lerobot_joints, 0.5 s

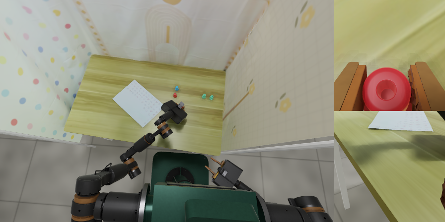R joints 65 -63 34 125 -53 -7 -139, 165 -108 116, 56 82 -15, 83 -56 0, 47. L joints -104 -102 143 -107 10 77 -11, 502 50 34, 54 -46 -70, -65 -76 -1, 17. Camera 176 123 1042, 28 2 -96, 7 -100 0
{"right_j1.pos": 65.1, "right_j2.pos": -63.3, "right_j3.pos": 33.5, "right_j4.pos": 125.0, "right_j5.pos": -52.7, "right_j6.pos": -6.9, "right_j7.pos": -138.9, "right_grip.pos": 65, "left_j1.pos": -103.9, "left_j2.pos": -101.9, "left_j3.pos": 143.2, "left_j4.pos": -107.2, "left_j5.pos": 10.3, "left_j6.pos": 77.4, "left_j7.pos": -11.4, "left_grip.pos": 23}

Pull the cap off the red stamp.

{"right_j1.pos": 79.0, "right_j2.pos": -71.6, "right_j3.pos": 27.1, "right_j4.pos": 119.6, "right_j5.pos": -49.1, "right_j6.pos": -15.2, "right_j7.pos": -138.2, "right_grip.pos": 64, "left_j1.pos": -107.6, "left_j2.pos": -103.1, "left_j3.pos": 144.5, "left_j4.pos": -114.9, "left_j5.pos": 8.1, "left_j6.pos": 88.2, "left_j7.pos": -10.9, "left_grip.pos": 4}
